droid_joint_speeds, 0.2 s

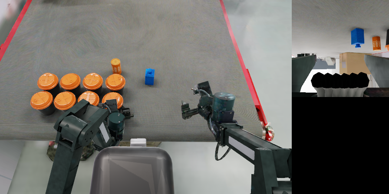R joints 0 90 40 21 -17 -10, 427 -194 156, 80 32 -51, -37 93 0, 87. L joints -28 135 45 67 -34 -11, 458 145 28, 92 18 -35, -19 98 1, 67. Camera -17 -1 842, 55 0 -84, 2 -100 2

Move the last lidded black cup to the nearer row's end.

[0.00, 0.00, 0.00, 0.00, 0.00, 0.00, 0.00, 0.01, 0.02, -0.01, 0.03, 0.01, 0.01, 0.00]
